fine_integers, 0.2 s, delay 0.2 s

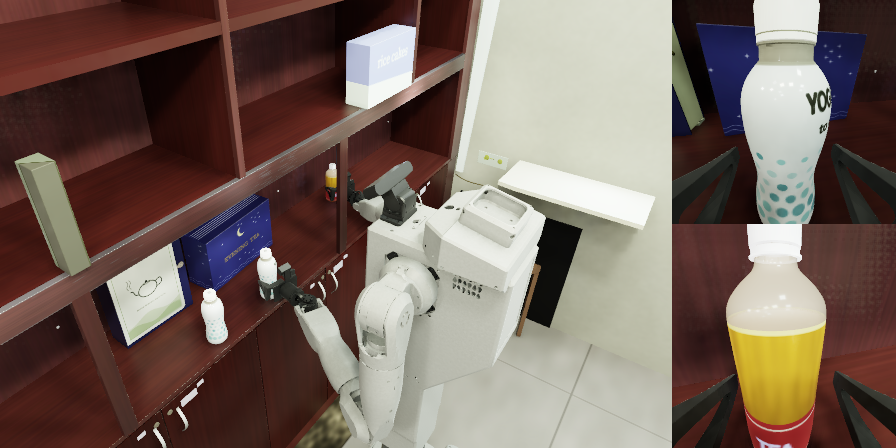R 817 -693 77, 96 -28 0, -28 -96 1, 89. L 596 2 95, 98 -18 1, -18 -98 0, 89. Base. Camera -430 1000 1292, 49 -67 -56, -81 -59 0
81724,-69314,7742,20737,-2853,20628,8874,59583,228,9482,21159,-1939,21308,8916,0,0,0

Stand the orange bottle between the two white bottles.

84017,-69582,8885,20601,-2935,20829,9000,57342,639,9038,21280,-2019,21253,9000,0,0,3
